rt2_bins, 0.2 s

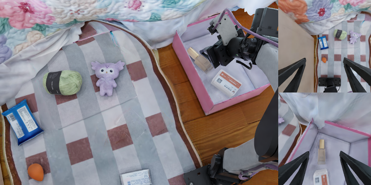R 365 -355 118, 64 23 -74, 37 -93 3, 74. L 271 280 318, 47 1 -88, 2 -100 0, 90. Camera 56 -3 801, 32 -11 -94, -33 -94 0

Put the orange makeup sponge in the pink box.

0 121 147 160 126 131 132 42 128 128 128 128 128 128 0
